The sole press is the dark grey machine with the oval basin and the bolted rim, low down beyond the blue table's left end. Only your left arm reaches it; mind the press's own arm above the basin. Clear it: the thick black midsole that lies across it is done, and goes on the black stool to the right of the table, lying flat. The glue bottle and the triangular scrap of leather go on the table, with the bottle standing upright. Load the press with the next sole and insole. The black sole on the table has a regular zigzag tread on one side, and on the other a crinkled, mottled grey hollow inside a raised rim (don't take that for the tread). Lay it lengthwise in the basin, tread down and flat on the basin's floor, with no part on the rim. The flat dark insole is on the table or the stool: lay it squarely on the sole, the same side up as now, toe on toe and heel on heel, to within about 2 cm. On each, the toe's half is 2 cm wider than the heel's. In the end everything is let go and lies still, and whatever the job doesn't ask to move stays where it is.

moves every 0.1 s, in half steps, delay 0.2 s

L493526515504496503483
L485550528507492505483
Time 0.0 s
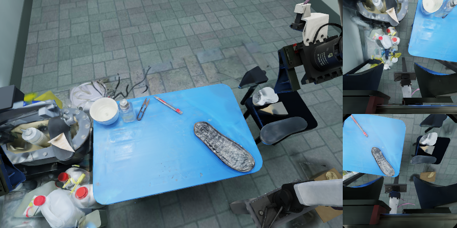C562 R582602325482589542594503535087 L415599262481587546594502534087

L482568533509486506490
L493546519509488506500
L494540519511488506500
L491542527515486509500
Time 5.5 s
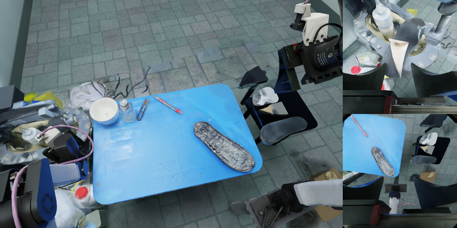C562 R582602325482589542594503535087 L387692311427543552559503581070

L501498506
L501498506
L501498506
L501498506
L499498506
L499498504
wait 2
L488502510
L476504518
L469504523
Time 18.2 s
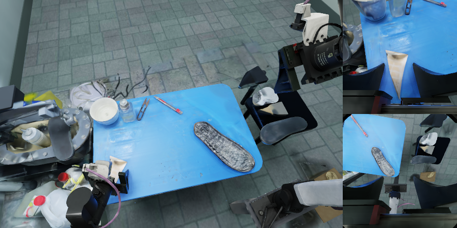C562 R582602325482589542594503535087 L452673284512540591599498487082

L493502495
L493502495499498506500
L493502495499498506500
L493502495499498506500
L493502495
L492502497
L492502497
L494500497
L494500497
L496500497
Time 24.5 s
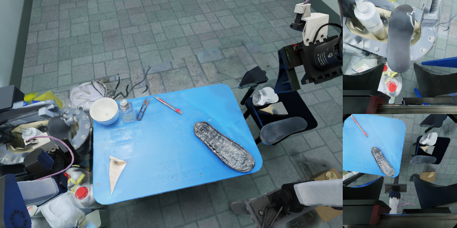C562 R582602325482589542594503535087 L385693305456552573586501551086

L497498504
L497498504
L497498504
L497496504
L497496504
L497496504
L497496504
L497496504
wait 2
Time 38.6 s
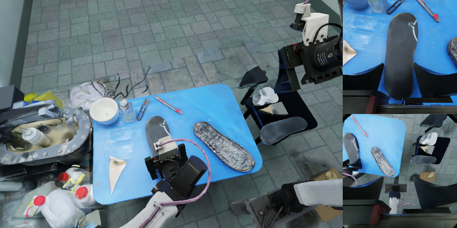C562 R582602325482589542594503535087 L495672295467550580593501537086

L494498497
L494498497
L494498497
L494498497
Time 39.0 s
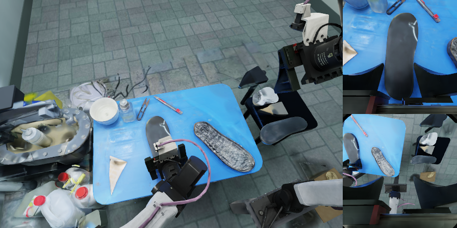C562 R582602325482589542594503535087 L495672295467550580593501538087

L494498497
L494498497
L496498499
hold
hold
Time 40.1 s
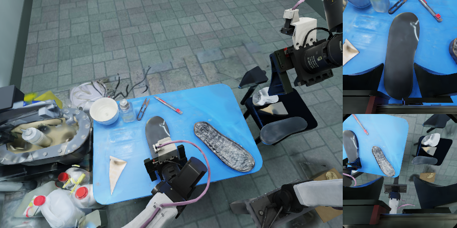C562 R578606325481590539592503540087 L493672293465550579592503539087

R449562491490492490500 L515410519510500492500
R447566490488492490500 L495410526514500490500
R447570492486492489500 L470418529514500490500
R447572492486492487500 L449430523511502494500
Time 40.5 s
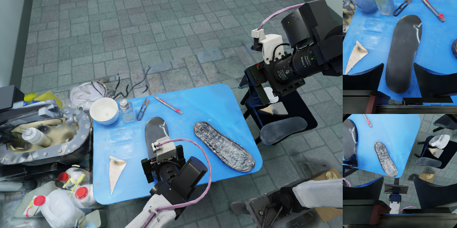C562 R567617323481593532587501549087 L492665292463550578592506539087

R448570493486492487500 L428454515507504497500
R450570493488492488500 L425472511502508500500
R452570493488492490500 L423480508500510502500
R469554494490496490500 L452482508500512502500
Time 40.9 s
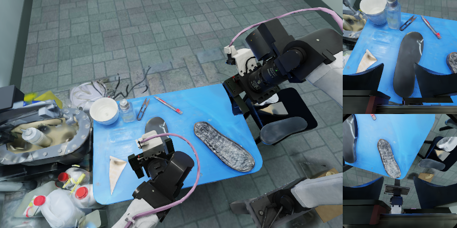C562 R558626322483595525583500555087 L482657295462546580591501542087

R469554494490496490500 L454484508500512500500
R462558495492494490500 L447488511502512500500
R455570492490490490500 L429490512502512500500
R469560490490494490500 L452490510502512500500
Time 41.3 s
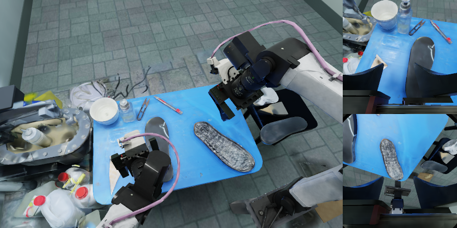C562 R551634321485597519580500560087 L470657295461544581590502543087

R473562491490494490500 L455492510502514500500
R471564493490492490500 L451492513504516499500
R465576492488490488500 L433494512504514499500
R475564489490492490500 L455492510502514500500
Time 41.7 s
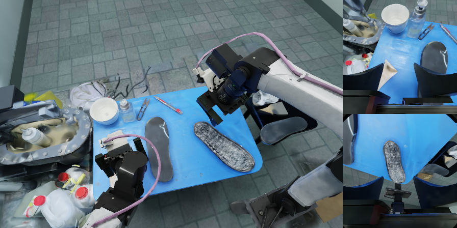C562 R544644321488598514576500565087 L456658296460542581590502544087

R481562491492494490500 L461492513504516501500
R485560493493494493500 L452492516506516499500
R481570493491492492500 L434496515506514499500
R490558488492494490500 L459498513504516501500
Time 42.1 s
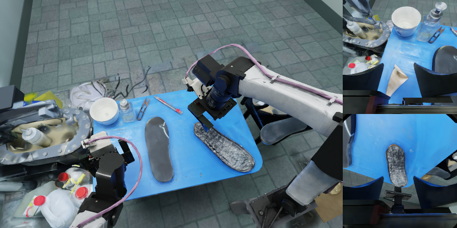C562 R540652320491599509574501568087 L446659296459541582590502544087

R496554487493496493500 L463502516504518501500
R499550492 L454510516504520501500
R503556492 L436518515502516500500
R506548491495498495500 L459518511500518502500
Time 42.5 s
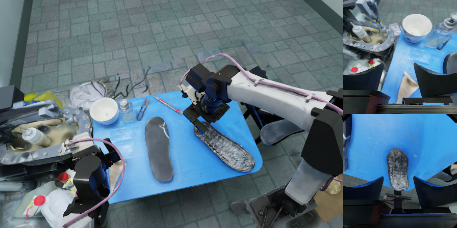C562 R538660320492599507572501569087 L434658297459537583590500544087

R506532489495498495500 L465516516502520500500
R503520492 L456514518504520501500
R503514494 L438518517504516501500
R503514492 L460512517502518500500
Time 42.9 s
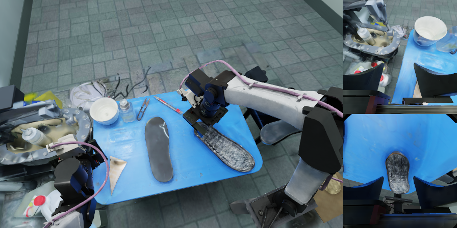C562 R538665320493600506572501569087 L422661298459535584590500544087

R503514492 L461506523506518501500
R503514492 L452498532509518504500
R503514492 L433502533511516504500
R503514492 L454496532509518504500
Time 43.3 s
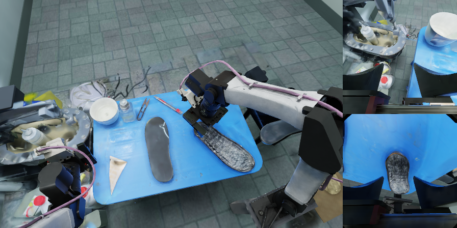C562 R538665320493600506572501569087 L410667297459536584590500544087

R501512494 L453496534511518504500
R501510496 L447494537513518504500
R501510496 L428502536513516504500
R501510496 L450498530509516504500
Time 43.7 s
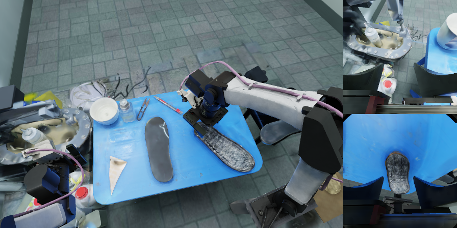C562 R538665319493600506572501569087 L399670298459533585590499544087

R501510496 L452498532511518506500
R501510496 L445498535513518506500
R501508496 L429508534513516506500
R501506496 L448504527509516506500
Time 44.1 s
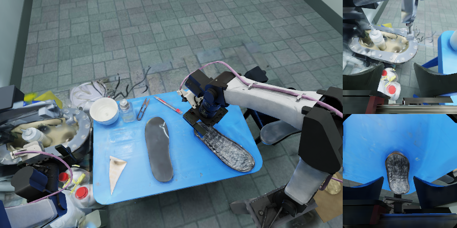C562 R538666320493600506572501569087 L390673299459531586590498543087

L450504530511516506500
L443504534513516508500
L429514534513516508500
L449510525509514506500
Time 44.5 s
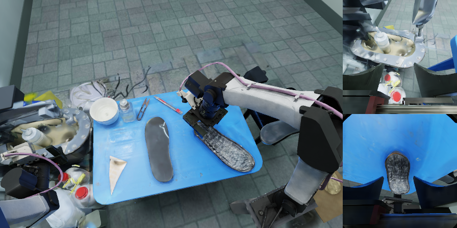C562 R538666319494600505572501570087 L379677301460527587590498543087

L450512528511516506500
L445512533513516508500
L435522533513514508500
L453518524509514506500
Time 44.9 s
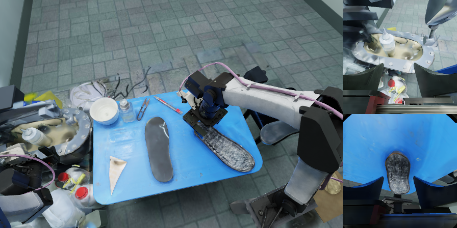C562 R538666319494600505572501570087 L369682303460524588591497542087

L463514524509514508500
L469508527511514508500
L469510525509512508500
L474512520507512505500
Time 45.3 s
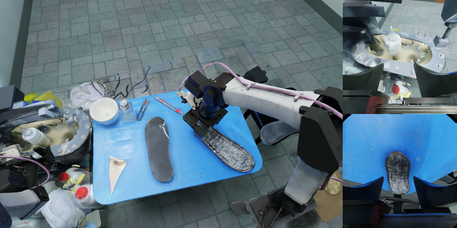C562 R538666319494600505571501570087 L360688306460520590591497541087

L476504518507512505500
L480500519507512505500
L483500517507512505500
L485500516507512505500
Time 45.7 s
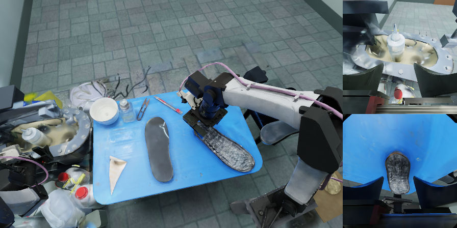C562 R538667319494600505571501570087 L356691307460519590591497541087

L485502514505510505500
L485500514505510505500
L489496514507510505500
L492494513505510505500
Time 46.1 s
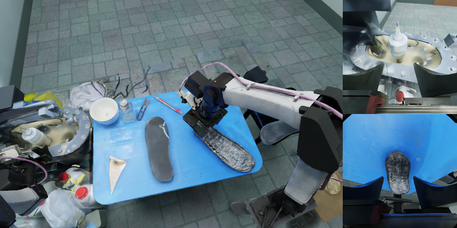C562 R538667319494600505571501570087 L354693308461518590591497540087

L496492511506510503500
L496490511505510505500
L496490509505510505500
L496492509506510503500
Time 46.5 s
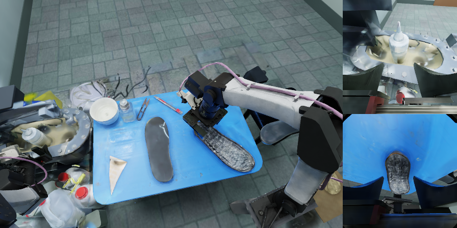C562 R538667319494600505571501570087 L353693308461517590592498540087

L496492509506510503500
L496490509506510503500
L496490509505510505500
L496490511505510505500
L496490511505510505500
L498490510506510503500
L498490510506510503500
L498490510506510503500
L498490510505510505500
L498490510505510505500
L498490510503510505500
L498492510504510503500
L498490510504510503500
L498490510504510503500
L498490510504510503500
L498490510506510503500
L498490510506510503500
L499494508504508503500
L499496506504508503500
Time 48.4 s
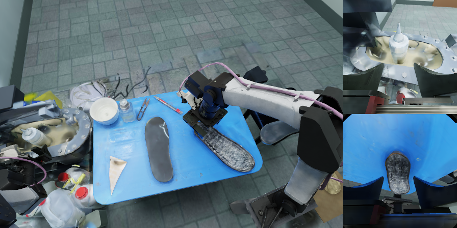C562 R538667319494600505571501570087 L353693309462516591592498539087

L499496506504506503500
L489504525502506502500
L478512543502506502500
L483510538502506502500
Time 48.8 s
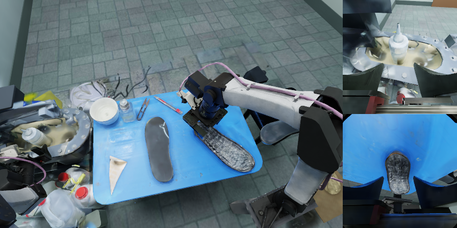C562 R538667319494600505571501570087 L353693309462516591592498539087

L487508536504504503500
L491506541
L495504538
L498502536
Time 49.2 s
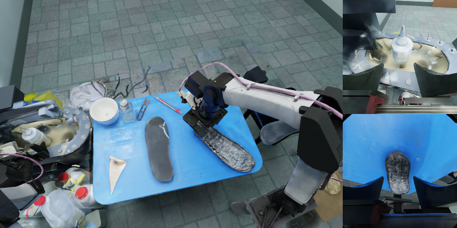C562 R538667319494600505571501570087 L348695314462515591592498538087

L498502534
L496502534
L499502526
L502502525
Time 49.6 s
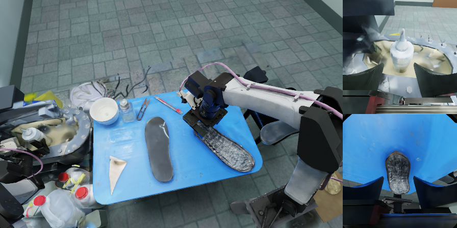C562 R538667319494600505571501570087 L347695318463515592592499538087

L499502526
L499502528
L501502531
L501502529
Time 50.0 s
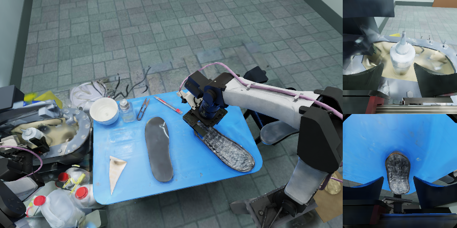C562 R538667319494600505571501570087 L346696320462515591592499538087

L504502523
L505500517
L506500513
L506500513
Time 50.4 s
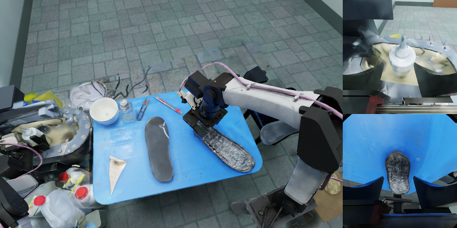C562 R538667319494600505571501570087 L345696322462515591592499538087

L506500513502504500460
L506502511500504500460
L505502507500504500460
L504502503500502500460
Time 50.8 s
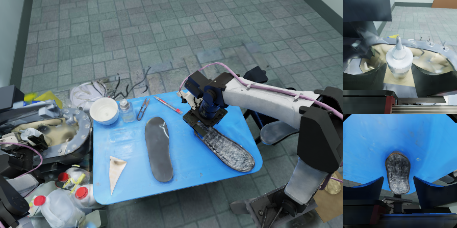C562 R538667319494600505571501570087 L345696323463514592593499538062

L504504503500502500460
L504502503500502500460
L504502503
L504502503
